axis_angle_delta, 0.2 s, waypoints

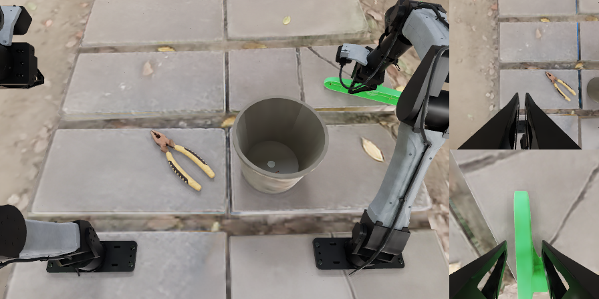R 464 -381 68, 10 20 -97, 94 -34 3, 55. L 275 353 300, 45 -2 -89, -1 -100 1, 12. Camera -91 8 712, 46 -1 -89, -1 -100 1

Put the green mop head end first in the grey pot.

right position: 0.2 0.5 -1.4; rotation: -0.77 0.62 -0.13 0.1; gripper: 5.6
left position: 0.0 0.0 0.0; gripper: 1.2
